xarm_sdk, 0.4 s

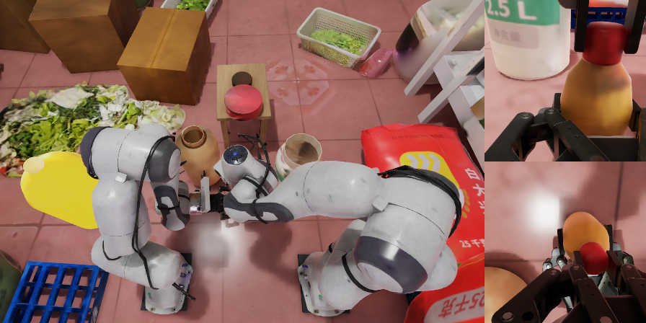R 258 25 143, 1 0 -100, -100 -3 -1, 30. L 261 12 68, 13 -97 -21, -99 -13 1, 64. Camera -83 -12 1107, 46 2 -89, 1 -100 -2
right.set_servo_cartesian([258.5, 24.8, 143.0, -179.5, 0.2, -88.4])
right.set_gripper_position(286)
left.set_servo_cartesian([260.7, 12.1, 67.7, 178.1, -77.8, -80.5])
left.set_gripper_position(613)

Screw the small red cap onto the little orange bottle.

right.set_servo_cartesian([259.8, 24.7, 140.9, -179.8, 0.1, -125.0])
right.set_gripper_position(0)
left.set_servo_cartesian([260.9, 12.1, 67.7, 178.2, -77.8, -80.6])
left.set_gripper_position(230)
